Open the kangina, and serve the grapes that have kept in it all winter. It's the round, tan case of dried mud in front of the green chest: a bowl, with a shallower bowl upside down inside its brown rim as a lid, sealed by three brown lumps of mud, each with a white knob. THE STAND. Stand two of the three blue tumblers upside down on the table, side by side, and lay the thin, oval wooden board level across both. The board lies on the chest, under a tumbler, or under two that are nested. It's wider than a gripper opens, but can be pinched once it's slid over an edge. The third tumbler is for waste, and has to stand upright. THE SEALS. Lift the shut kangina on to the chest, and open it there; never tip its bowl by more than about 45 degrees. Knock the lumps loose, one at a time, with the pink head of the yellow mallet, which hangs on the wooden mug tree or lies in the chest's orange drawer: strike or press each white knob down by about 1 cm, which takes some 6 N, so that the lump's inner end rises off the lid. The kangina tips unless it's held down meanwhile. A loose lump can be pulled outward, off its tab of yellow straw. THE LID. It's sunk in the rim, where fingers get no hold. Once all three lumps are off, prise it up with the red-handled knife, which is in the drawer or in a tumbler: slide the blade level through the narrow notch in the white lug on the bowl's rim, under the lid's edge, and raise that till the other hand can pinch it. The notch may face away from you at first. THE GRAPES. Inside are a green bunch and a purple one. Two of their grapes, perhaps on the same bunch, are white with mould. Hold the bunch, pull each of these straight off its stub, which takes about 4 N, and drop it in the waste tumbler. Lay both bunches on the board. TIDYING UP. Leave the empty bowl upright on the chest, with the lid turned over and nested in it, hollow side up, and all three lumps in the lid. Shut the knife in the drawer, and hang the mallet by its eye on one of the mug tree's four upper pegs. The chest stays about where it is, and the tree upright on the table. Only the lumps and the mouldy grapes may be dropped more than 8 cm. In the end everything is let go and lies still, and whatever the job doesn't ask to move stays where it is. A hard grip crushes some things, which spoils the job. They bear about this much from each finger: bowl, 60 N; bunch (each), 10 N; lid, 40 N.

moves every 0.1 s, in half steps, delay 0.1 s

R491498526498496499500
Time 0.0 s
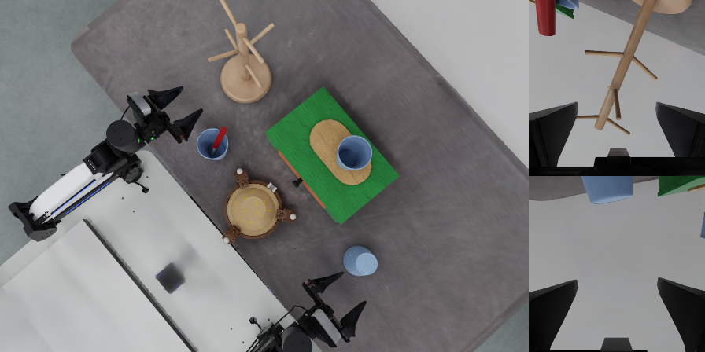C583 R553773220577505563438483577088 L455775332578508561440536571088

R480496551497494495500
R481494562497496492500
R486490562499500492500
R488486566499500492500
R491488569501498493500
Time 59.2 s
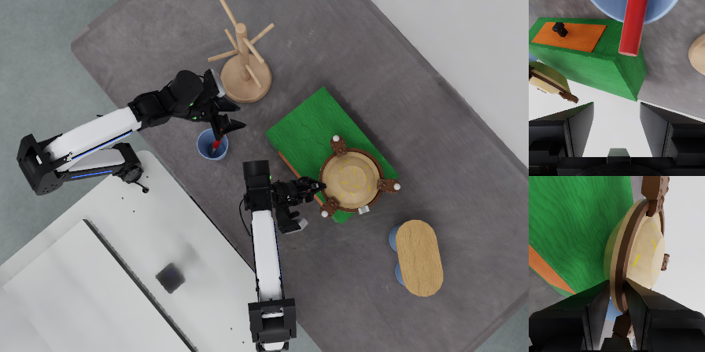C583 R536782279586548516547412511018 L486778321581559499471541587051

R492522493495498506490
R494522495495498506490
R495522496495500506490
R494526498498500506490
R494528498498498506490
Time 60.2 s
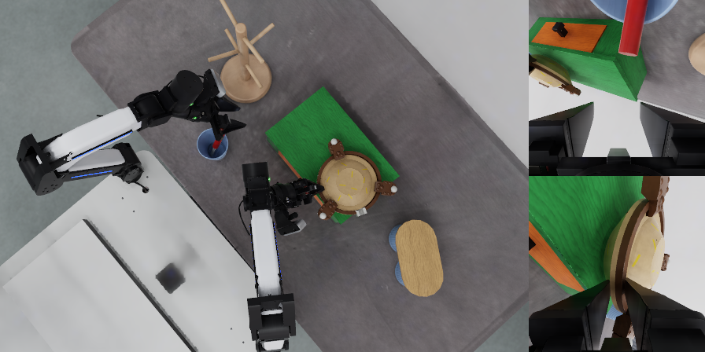C583 R536787278586549515547413513018 L486778321581559499471541587051

R496512499498498506490
R497506500
R498506499
R498506499
R497506500
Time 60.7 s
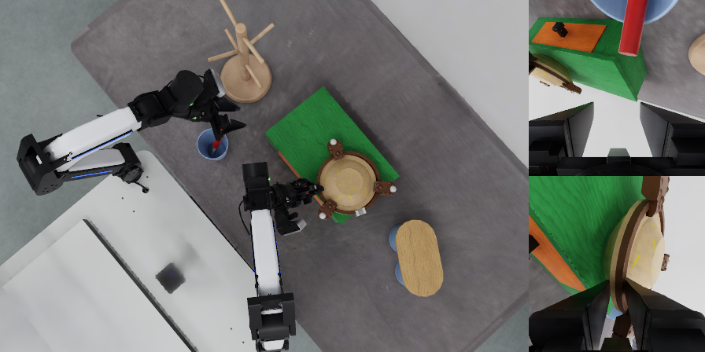C583 R535788278585550515548413513018 L486778321581559499471541587050

R497506500
R497506500
R497506500
R497506500
R497504500
R497504500
R497504500
R497504500500500503518 L500500500498500499492
R497504500500500503518 L500500500498500499492
R498504499502500501514
R498502499
hold
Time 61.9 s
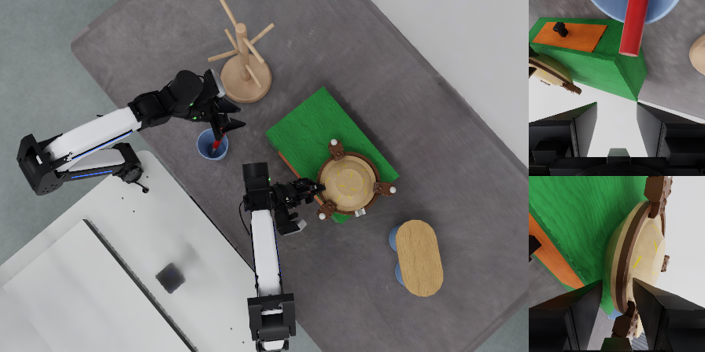C583 R535788278585551515549414513034 L486778321581559499471541586043

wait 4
R483490496
R464478493
R465470488500500503500
R480470483499502504500
R497458473501504511500
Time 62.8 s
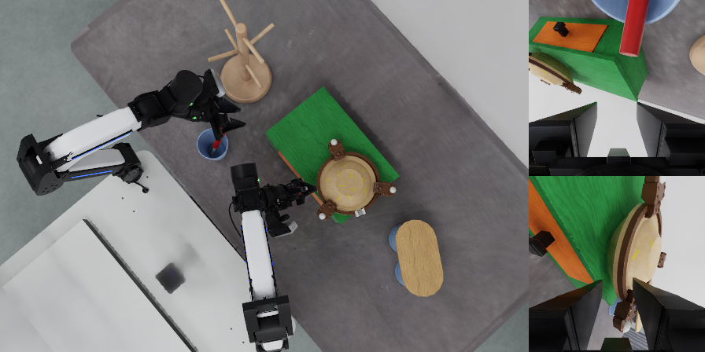C583 R529784277584552516550414513034 L486778321581559499471541586043

R504444464501504517500
R507438458501502520500
R508440454502502523500
R506458463500500518500
R506466460499500520500 L518498479503494508500
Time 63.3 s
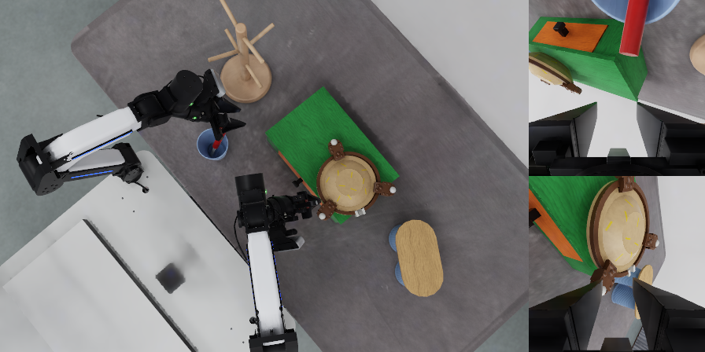C583 R530771269576563516562422509034 L486778321581559499471541586043

R508470454499500526500 L534496458507490514500
R509474450501500527500 L545498451508486518500
R508486451502500525500 L545504454510482519500
R504496456500500524500 L544506456511480520500
R505498454502500525500 L542514457511480520500
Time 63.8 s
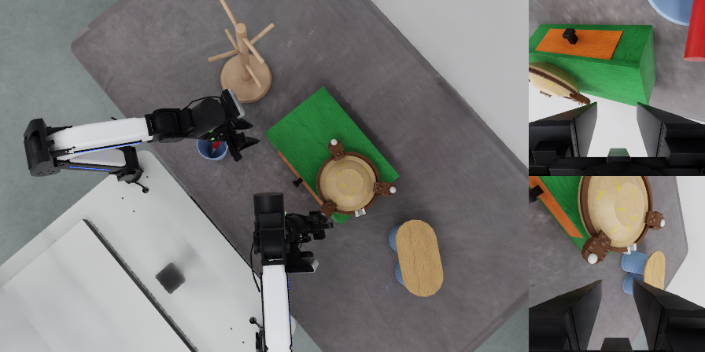C583 R532765258563576517576436506034 L495778309574567506463533587043

R505498451501500527500 L539522457510482519500
R506496450502500528500 L538528459510482519500
R505498451502500528500 L538532459511482518500
R505498451502500525500 L537538460513484516500
R504498453502498525500 L535542462513484516500
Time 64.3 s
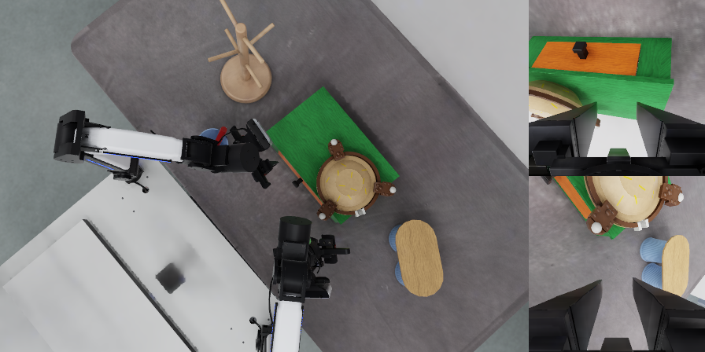C583 R534763244544588519589455502034 L506785296561577520449518584043

R502500470501498517500 L523526480509488511500
R502504470503498518500 L520532480508488509500
R503508463503500521500 L527540475508488512500
R505508457503500524500 L530554465511488515500
R503522450505498528500 L529556467511488515500
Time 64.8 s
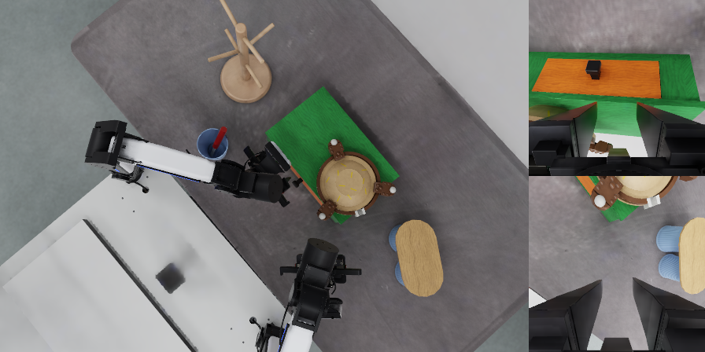C583 R535764236530593520595469500034 L513793289553581527443510582043

R504534446506498529500 L526552470511488512500
R502524464506496521500 L517536483508490509500
R501524477504496517500 L511526496508492507500
R503526479504498514500 L510520503507494504500
R503526479504498511500 L509522502507496504500
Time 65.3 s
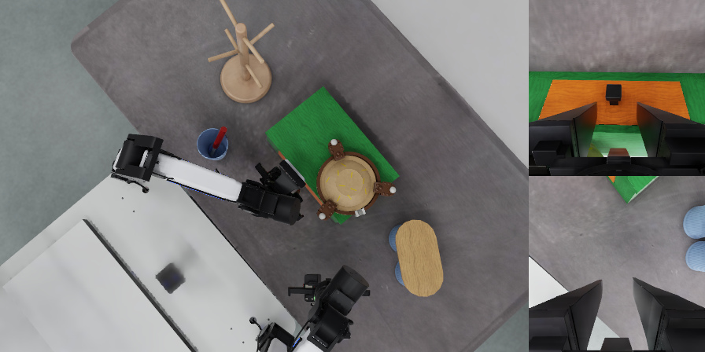C583 R536771225511597522599489499034 L519803282545583533438503578043

R503520484503498508500 L507518501507498504500
R503512490503498505500 L506512502506498502500
R504510493505498504500 L506512505506498502500
R505510494 L506514508
R505510494503498503500 L506516511
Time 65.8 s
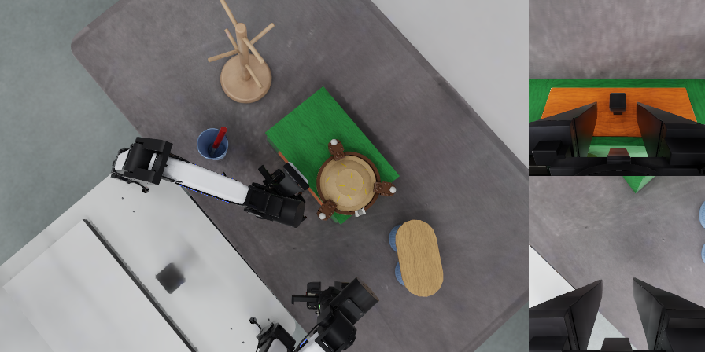C583 R536776221504597523600496499034 L520806282543583534438501578043

R505508494 L508514512
R502510494503500503500 L505516512
R502510494 L504516511
R504504498 L502512507
R504500501 L498510506
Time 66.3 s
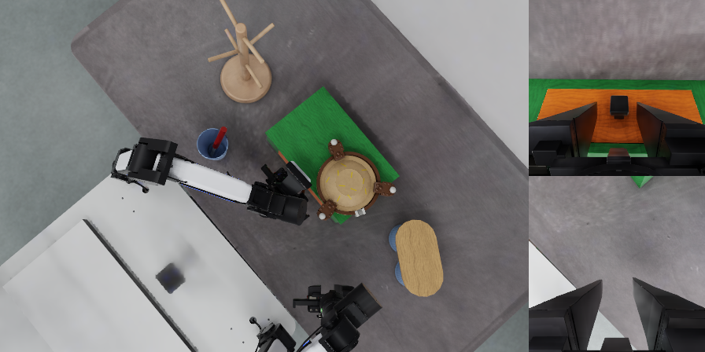C583 R536779220501597524600499500034 L522808283544583534437501578043

R504498501 L496508507
R504498501 L496508507
R504498501 L496508507
L495508506
L496506505
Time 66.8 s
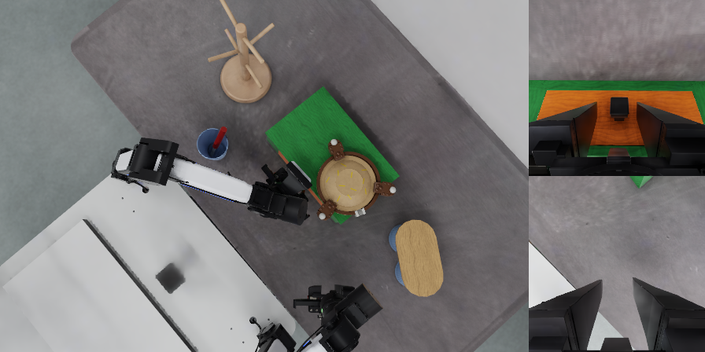C583 R537779220501597524600499500034 L522809283544583535437501578043

L496502505
hold
hold
hold
hold
L500500500500500500469
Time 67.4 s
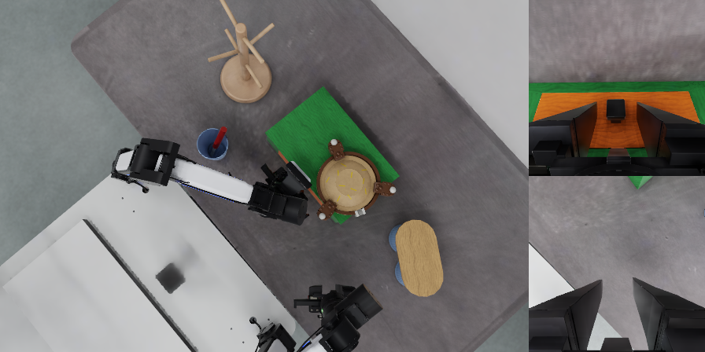C583 R537779220502597524600498500034 L522809284543583536437499577043

L501500498500500500469
L501500498500500500483
L499500502500498500493
L499500502500498500493
L500500500500500500493
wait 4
L477500483
L456500465
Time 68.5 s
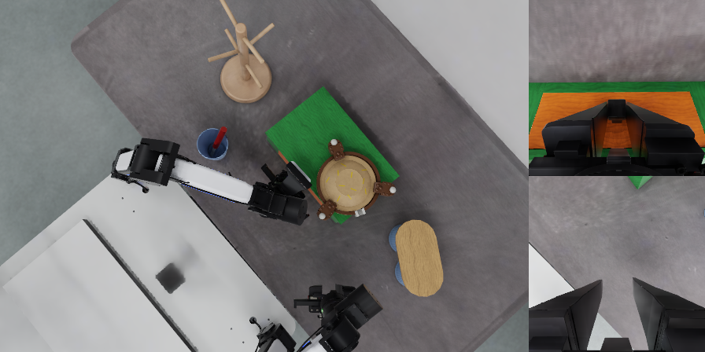C583 R537779220502597524600498500034 L521809283543583536437499578020

L441500452
L441500452
L458500466
L464500471
L464500471
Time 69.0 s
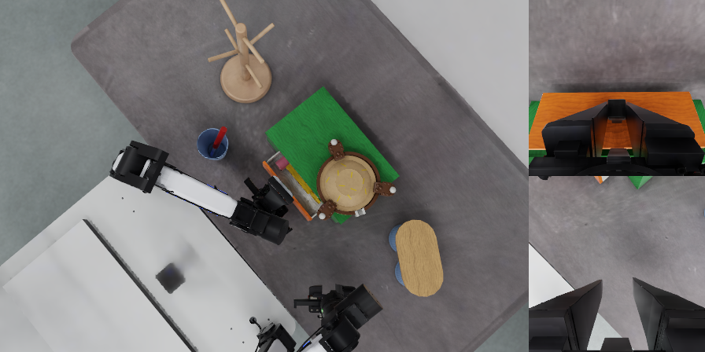C583 R537779220502597524600498500034 L510809274543583536437499577020

L465500470
L473500476
L482500484
L483500486
L484500488
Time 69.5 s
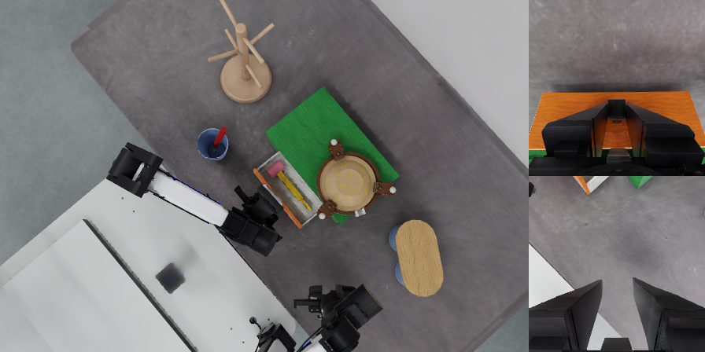C583 R537779220502597524600498500034 L505809270543583537436498577020

L482500487
L485500487
L485500487
L485500487
L488500490
